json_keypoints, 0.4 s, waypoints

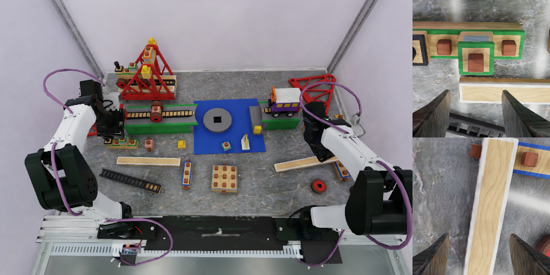R 254 -392 94, 17 -67 -72, -96 -27 2, 47. L 320 371 108, 35 0 -94, -1 -100 -1, 39. Camera -110 4 850, 49 3 -87, 1 -100 -3
{"right": {"points": [233.3, -312.2, 180.6, 286.5, -383.3, 93.1, 221.8, -401.4, 94.3]}, "left": {"points": [278.5, 370.4, 220.9, 319.5, 341.0, 108.1, 320.4, 400.2, 108.6]}}

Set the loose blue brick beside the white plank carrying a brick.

{"right": {"points": [197.0, -177.7, 220.2, 260.9, -206.6, 117.2, 208.1, -248.9, 118.5]}, "left": {"points": [278.2, 370.3, 220.9, 319.4, 341.2, 108.1, 320.3, 400.0, 108.6]}}
